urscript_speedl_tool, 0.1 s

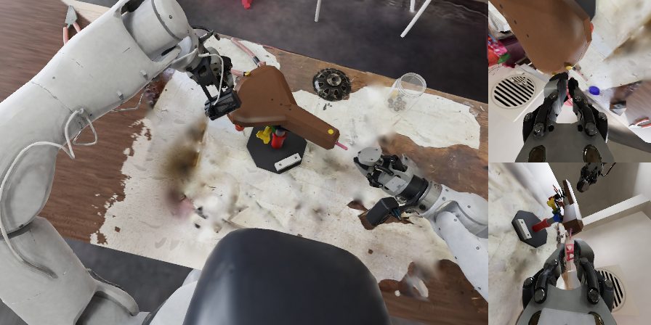R 269 651 234, -82 4 57, 21 -91 37, 16. L -43 599 407, 42 88 19, -86 46 -22, 0. Camera 868, 0 95 32, 100 0 0

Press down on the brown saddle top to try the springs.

speedl(in_tool([0.001, 0.004, 0.005, 0.00, 0.00, 0.00]), a=5) # right
rq_move(219) # right
speedl(in_tool([0.000, 0.000, 0.000, 0.00, 0.00, 0.00]), a=5) # left
rq_move(255) # left
